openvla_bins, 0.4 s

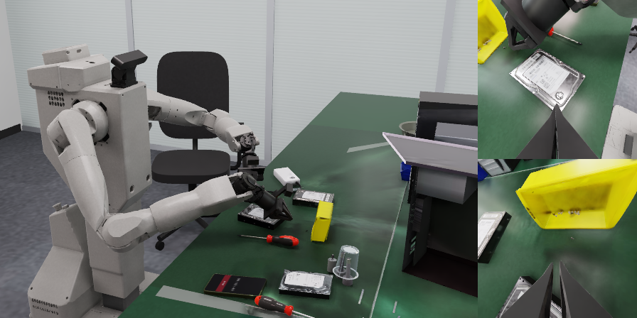R 175 204 1889, 76 55 35, -7 60 -80, 9. L 52 125 2017, 9 87 -48, -99 4 -11, 0. Base. Camera 884, 0 -94 -34

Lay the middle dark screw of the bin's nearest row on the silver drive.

137 133 116 117 78 109 28 130 134 124 131 132 130 0 128 128 128
